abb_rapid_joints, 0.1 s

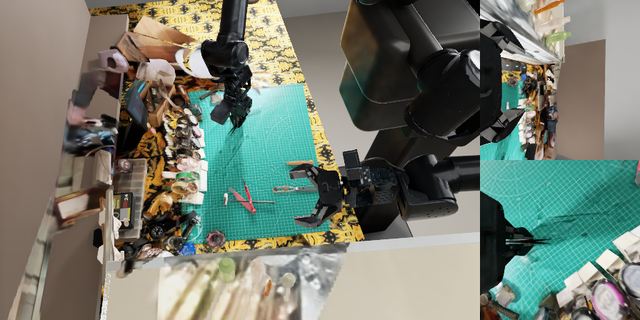R joints -65 -44 111 -99 -91 52 -25, 293 -220 17, 0 0 -100, 75 -67 0, 8. L joints 70 13 7 -151 10 4 -2, 261 228 290, 96 -15 -24, -16 -99 -1, 107. Camera 430 585 1040, -9 -53 -84, -98 18 0
T_ROB_R: MoveAbsJ [-65.1,-44.3,111.3,-98.8,-91.3,51.6,-25.2], vmax, fine, tool0;
T_ROB_R: g_MoveTo 7.9;
T_ROB_L: MoveAbsJ [70.0,12.5,7.1,-150.9,9.6,3.7,-1.8], vmax, fine, tool0;
T_ROB_L: g_MoveTo 106.6;

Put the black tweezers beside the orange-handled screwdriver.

T_ROB_R: MoveAbsJ [-65.8,-45.2,111.1,-100.3,-91.9,52.0,-25.7], vmax, fine, tool0;
T_ROB_R: g_MoveTo 0.0;
